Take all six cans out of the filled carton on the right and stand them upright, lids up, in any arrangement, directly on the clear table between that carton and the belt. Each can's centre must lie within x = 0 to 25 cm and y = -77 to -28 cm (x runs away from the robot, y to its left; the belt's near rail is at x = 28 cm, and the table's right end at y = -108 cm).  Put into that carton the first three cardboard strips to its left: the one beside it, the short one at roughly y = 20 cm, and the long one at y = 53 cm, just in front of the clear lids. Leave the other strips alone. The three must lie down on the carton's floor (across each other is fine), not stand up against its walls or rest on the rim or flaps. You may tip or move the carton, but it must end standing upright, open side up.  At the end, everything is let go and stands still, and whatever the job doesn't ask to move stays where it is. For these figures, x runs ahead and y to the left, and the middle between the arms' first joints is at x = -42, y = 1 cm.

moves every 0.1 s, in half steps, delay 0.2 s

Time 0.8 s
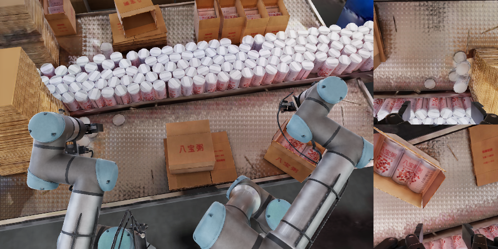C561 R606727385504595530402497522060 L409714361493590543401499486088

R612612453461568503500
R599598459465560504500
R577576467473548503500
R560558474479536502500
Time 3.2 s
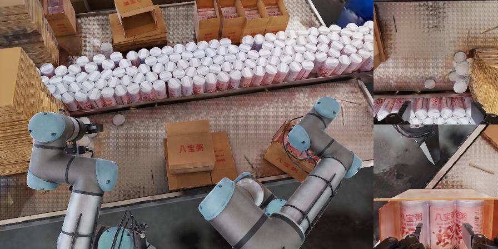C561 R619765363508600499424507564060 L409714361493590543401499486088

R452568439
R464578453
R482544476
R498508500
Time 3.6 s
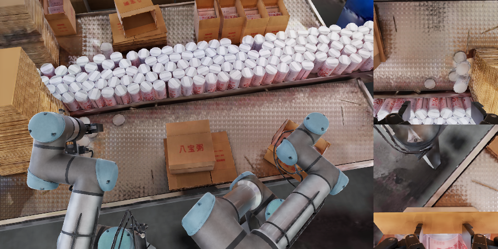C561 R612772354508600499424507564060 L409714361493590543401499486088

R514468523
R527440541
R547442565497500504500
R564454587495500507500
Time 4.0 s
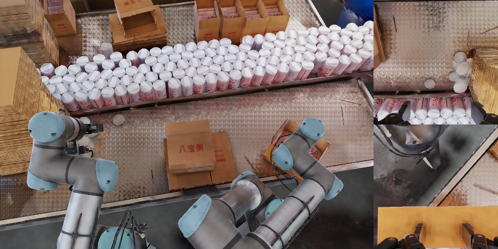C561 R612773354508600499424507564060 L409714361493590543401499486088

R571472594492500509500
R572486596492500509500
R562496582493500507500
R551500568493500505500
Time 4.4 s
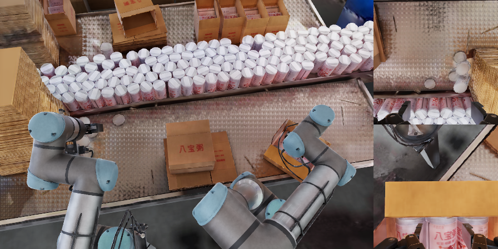C561 R620768364505600497423506564060 L409714361493590543401499486088

R535502545
R521500528
R511500516
R504498509
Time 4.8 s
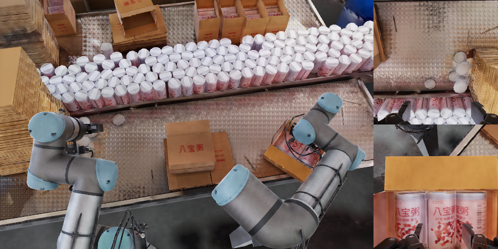C561 R625768371503600494423506564060 L409714361493590543401499486088

R501498504
hold
hold
hold
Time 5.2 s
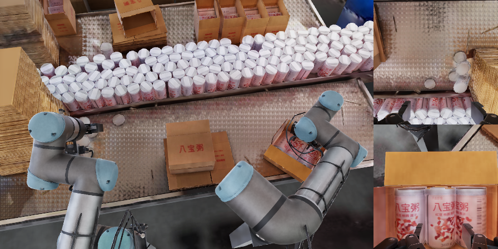C561 R626768372503600494423506564060 L409714361493590543401499486088

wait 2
R499516496
R497530493
R496554489502500500500
R495572485
R494574487
R496570487
R497558491
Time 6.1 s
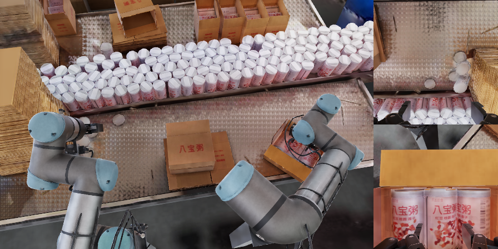C561 R625774371503600495423506564060 L409714361493590543401499486088

R499550494
R499536496
R498524498
R498514498
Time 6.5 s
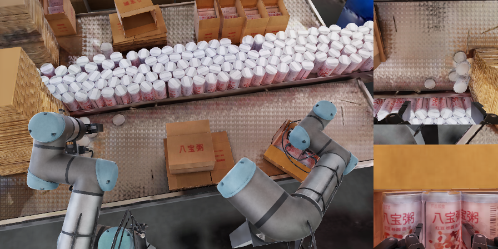C561 R625781370503600495423506564060 L409714361493590543401499486088

R498508498
R500504498
hold
R498504498
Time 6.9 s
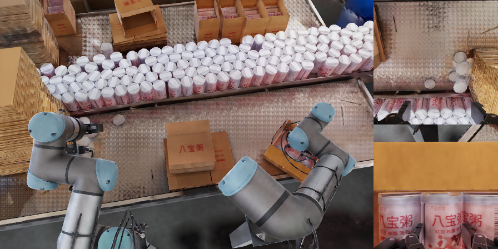C561 R625782370503600495423506564060 L409714361493590543401499486088

R498504498
R498504498
hold
hold
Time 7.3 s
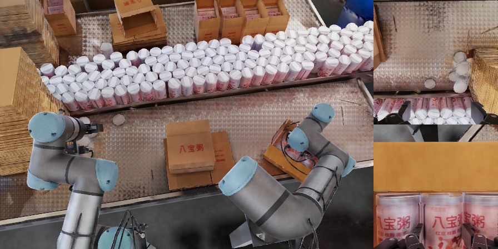C561 R625783370503600495423506564060 L409714361493590543401499486088

hold
R498500500
R496500499
R496500499
R496500497
R498500498500500500460
R498500498500500500460
R498500500500500500460
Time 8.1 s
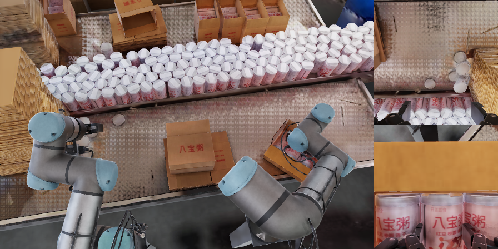C561 R625783370503600495423505564060 L409714361493590543401499486088

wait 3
R500494500
R500488502
R500474502
R501462504
R501444506
R501434506
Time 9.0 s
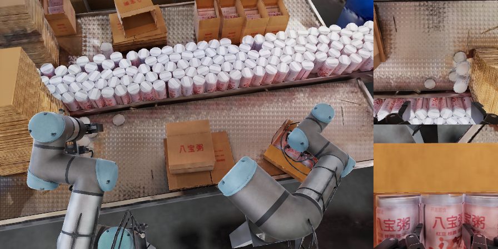C561 R625782370503600495423505564059 L409714361493590543401499486088

R499418508
R499408508
R496386509
R494368513
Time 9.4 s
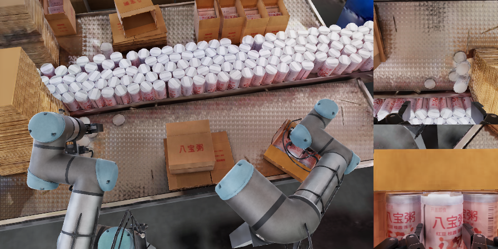C561 R625774370503600495423505564059 L409714361493590543401499486088

R489348516
R486336520500502502490
R470338541492510513490
R455344559486518524490
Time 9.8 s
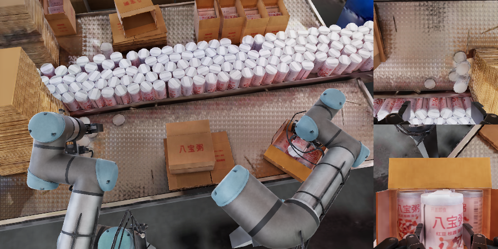C561 R624759372503600495423505564059 L409714361493590543401499486088

R433382588475530540490
R418416607466538553490
R407450623458546562490
R401472633455550567490
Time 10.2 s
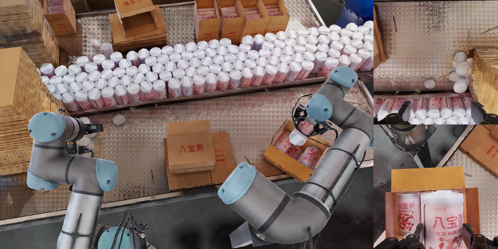C561 R618742380490599488429501570059 L409714361493590543401499486088

R398488638453552569490
R398498640453552571490
R395518644454550575490
R395534646456548577490
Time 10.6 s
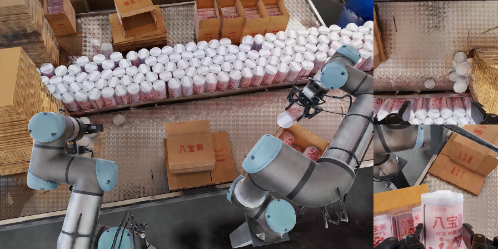C561 R607739395459588476445497584059 L409714361493590543401499486088

R394562648459546580490
R394584648463544583490
R399608644469540582490
R402626639473536581490
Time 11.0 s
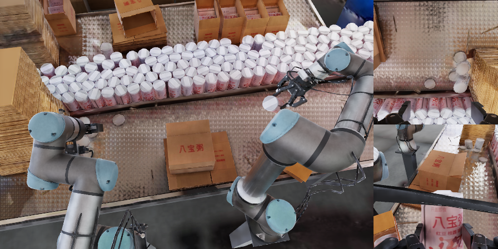C561 R594745413428565473464498593059 L409714361493590543401499486088

R405640635478532579490
R407648632482530578490
R413654621485528572490
R421658612486526567490
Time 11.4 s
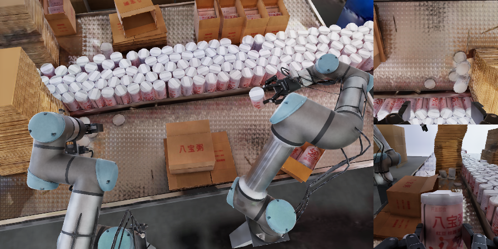C561 R582760429408533480478499598059 L409714361493590543401499486088

R438656584489520551490
R453652559492514535490
R469634535495508519490
R480614519498504510490
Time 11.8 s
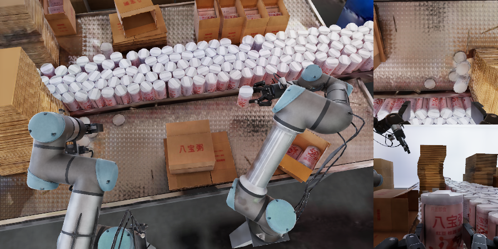C561 R573779442401507489488499599059 L409714361493590543401499486088

R488586508
R493566505
R495542503
R496526501
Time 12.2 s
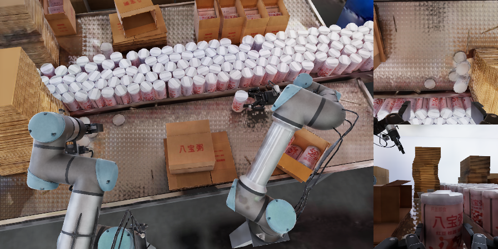C561 R571792444401503490490500600059 L409714361493590543401499486088

R496512501
R496506499
R498502500
hold
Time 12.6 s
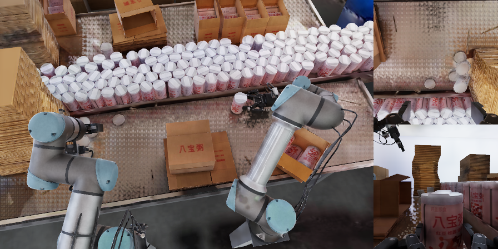C561 R571796444400503490490500600059 L409714361493590543401499486088

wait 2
R500502500
R500504500
R500504500500500500520
R500504500500500500520
R512492502500500500520
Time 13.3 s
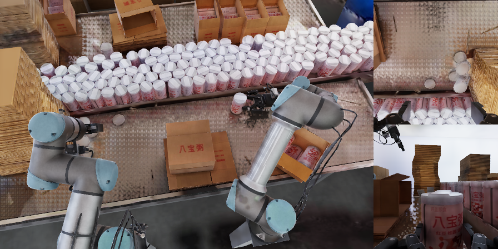C561 R571796444401503490490500600059 L409714361493590543401499486088

R524480502500500500520
R547454496501498494519
R569432490502496488505
R579404467506488467500
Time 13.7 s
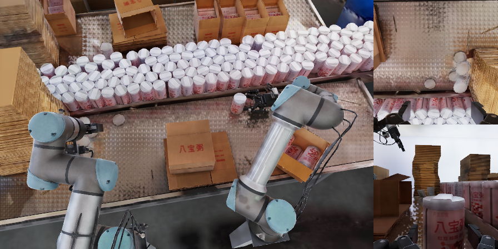C561 R572795444401503490490500600079 L409714361493590543401499486088

R585384446509480449500
R582374425512472431500
R579370411512468419500
R579372400516466413500
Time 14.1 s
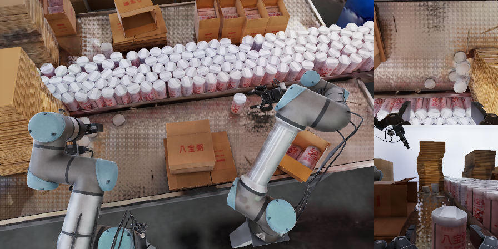C561 R581783440403517484484499599079 L409714361493590543401499486088

R578376394518464410500
R584388385522462411500
R587398379524462411500
R593416368530460414500
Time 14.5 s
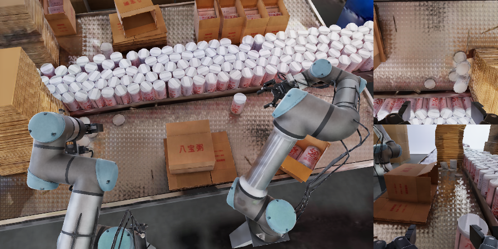C561 R590768427418551473469501595079 L409714361493590543401499486088

R598428361531458416500
R604448352537454419500
R609462345538452422500
R614476338542450424500
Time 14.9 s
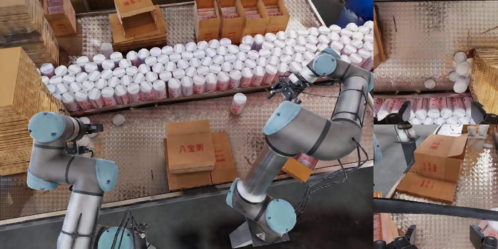C561 R601759412447579469453503588079 L409714361493590543401499486088

R617486334544450427500
R612492341541452432500
R606496348538454436500
R591498368532460445500
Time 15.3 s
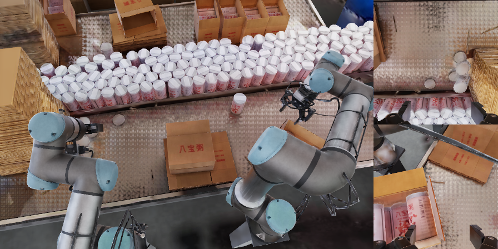C561 R615756392481595477437505577079 L409714361493590543401499486088

R580498384529466452500
R561498409523474461500
R547498431517480471500
R530498455512486480500
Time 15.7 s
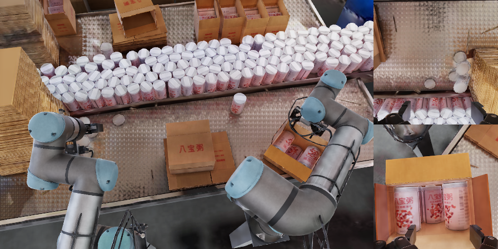C561 R626756377505599490427511567079 L409714361493590543401499486088

R517500473506492489500
R509500483503496494500
R506500491
R503500494
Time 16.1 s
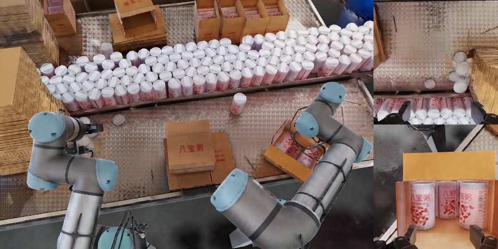C561 R629755372513599495424513563079 L409714361493590543401499486088

hold
hold
hold
hold
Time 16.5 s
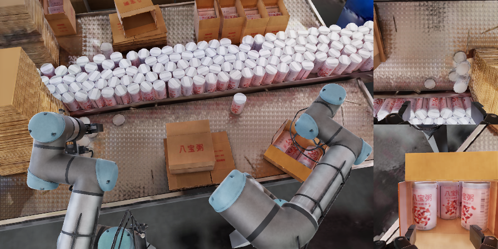C561 R629755371514599495424514563079 L409714361493590543401499486088

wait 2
R502506498495500495495
R503512494492500488495
R509524485482498478495
R512534478475498469490
R516548468465496457500
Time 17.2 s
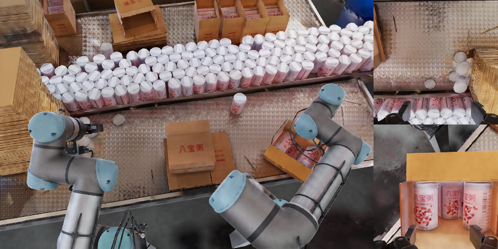C561 R630756370517598493424517563076 L409714361493590543401499486088

R521558463457496448500
R525580460458496450500
R528598458461496454504
R527604462473498467505
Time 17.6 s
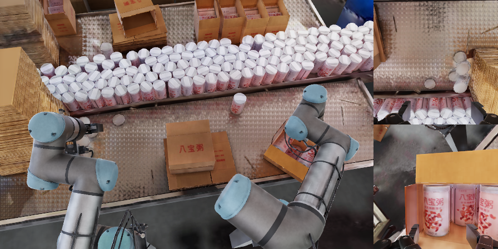C561 R632763366534592479429540558069 L409714361493590543401499486088

R524604468483498479505
R521590473490500488505
R516576478495500495500
R513558482
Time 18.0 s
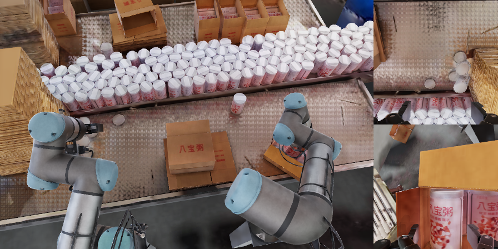C561 R635775362546584470435555552074 L409714361493590543401499486088

R513546486
R508532491
R505520495
R503512496500500500460
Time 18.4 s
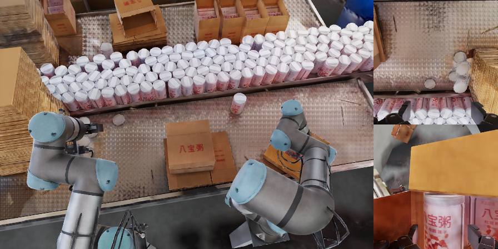C561 R637782360546583469435556552074 L409714361493590543401499486088

R502506498500500500460
R500504498500500500460
R500502500
R500500500500500500460
